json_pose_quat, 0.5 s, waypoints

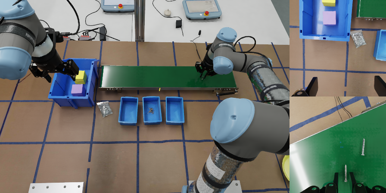R 670 -380 26, 0 0 -100, -39 -92 0, 20. L 461 277 306, 1 -1 -100, 6 -100 1, 88. Camera 77 -17 915, 46 -3 -89, -1 -100 2
{"right": {"position": [0.670, -0.380, 0.026], "rotation": [0.001, 0.980, -0.197, 0.002], "gripper": 0.020}, "left": {"position": [0.461, 0.277, 0.306], "rotation": [0.006, 0.999, 0.031, 0.006], "gripper": 0.088}}

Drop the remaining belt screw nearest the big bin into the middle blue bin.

{"right": {"position": [0.671, -0.385, 0.022], "rotation": [0.001, 0.981, -0.192, 0.001], "gripper": 0.013}}
